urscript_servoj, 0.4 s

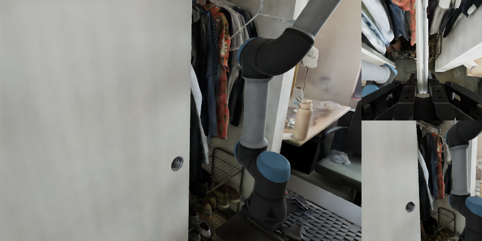R joints -295 -94 37 -20 -67 -123, 111 -308 689, 45 3 -89, 9 -100 1, 12. Camera -342 732 702, 71 -59 -38, -64 -77 0
servoj([-5.1434, -1.6326, 0.6493, -0.3506, -1.1666, -2.1476])
rq_move(220)

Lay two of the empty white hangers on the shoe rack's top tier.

servoj([-5.0372, -1.8371, 1.2155, -0.9759, -1.4044, -2.1790])
rq_move(255)
